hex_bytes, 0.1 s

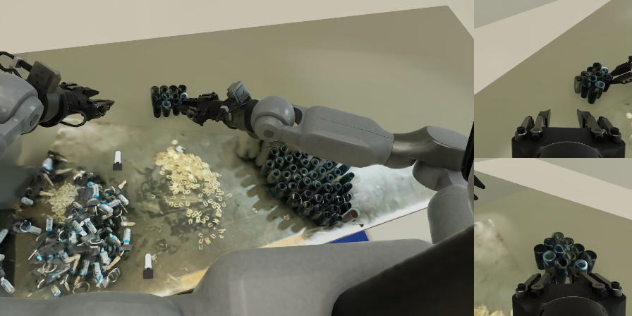R 11 817 577, -66 61 44, 54 -1 84, 22. L -166 733 514, 34 69 64, 87 3 -49, 44. Camera 869, 18 87 46, 98 -20 0

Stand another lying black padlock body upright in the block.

7F980780F800800800FFF800800800800800800813
